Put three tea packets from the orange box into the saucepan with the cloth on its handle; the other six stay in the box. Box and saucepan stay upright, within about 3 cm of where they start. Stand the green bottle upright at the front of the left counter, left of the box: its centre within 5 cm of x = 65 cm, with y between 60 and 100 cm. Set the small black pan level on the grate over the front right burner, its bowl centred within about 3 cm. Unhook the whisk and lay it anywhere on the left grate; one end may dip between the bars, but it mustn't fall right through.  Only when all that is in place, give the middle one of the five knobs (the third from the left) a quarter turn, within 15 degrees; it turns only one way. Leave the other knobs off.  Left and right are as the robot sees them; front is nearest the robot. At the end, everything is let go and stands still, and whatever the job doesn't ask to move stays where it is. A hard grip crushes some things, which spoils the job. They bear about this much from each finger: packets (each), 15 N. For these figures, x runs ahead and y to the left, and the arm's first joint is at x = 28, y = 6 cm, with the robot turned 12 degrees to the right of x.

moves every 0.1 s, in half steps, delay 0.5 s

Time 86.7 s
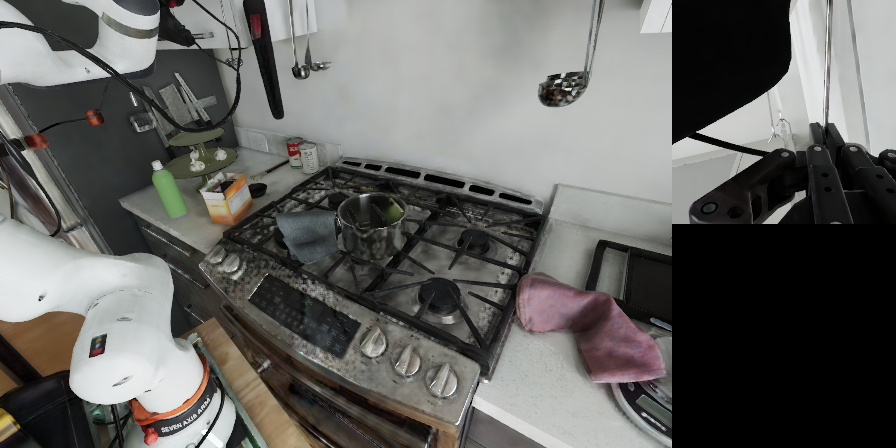C534 R431489500556510582421476557006e374520341

R502500504
R502498504
R500498504
R500498504
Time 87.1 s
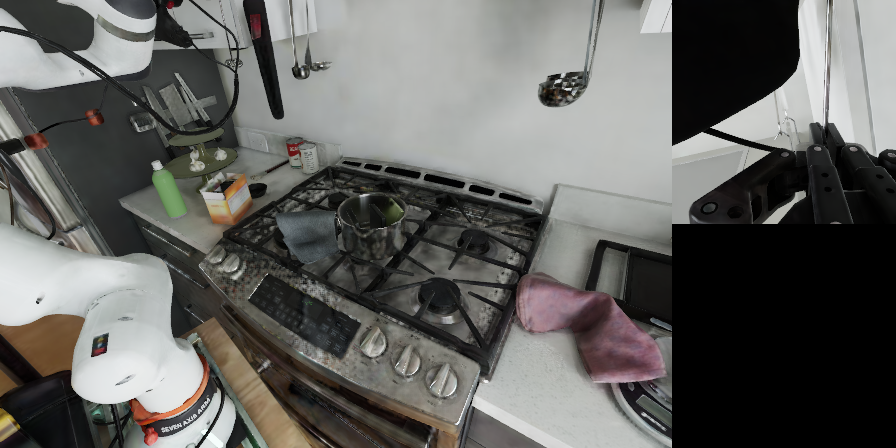C534 R431490498557510582422477558006e372521340

R500498504
R500498504
R500498504
R500498504
R500498504
R498498504
R498496504
R498498504
R498498504
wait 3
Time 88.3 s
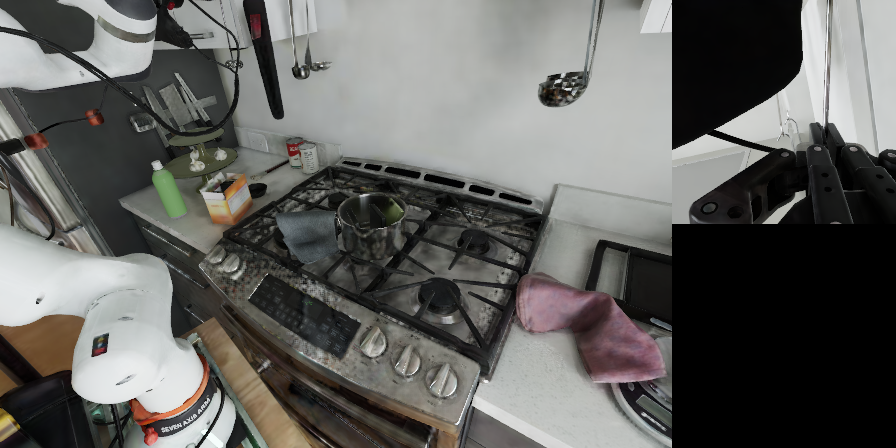C534 R432490498557510581422477558006e372521340

hold
hold
hold
hold
